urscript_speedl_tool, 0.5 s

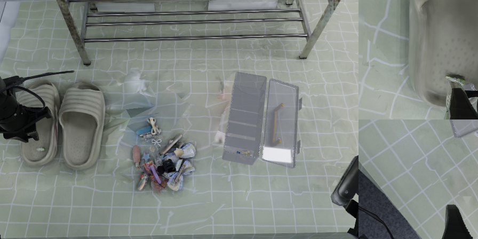R 319 600 146, -13 91 39, 56 -26 79, 30. L -352 689 306, 2 100 -3, 95 -1 32, 20. Camera 761, 0 89 45, 100 0 0

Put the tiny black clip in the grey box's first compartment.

speedl(in_tool([0.000, 0.000, 0.000, 0.00, 0.00, 0.00]), a=5) # right
rq_move(178) # right
speedl(in_tool([0.034, 0.137, -0.019, -0.07, 0.05, 0.18]), a=5) # left
rq_move(218) # left
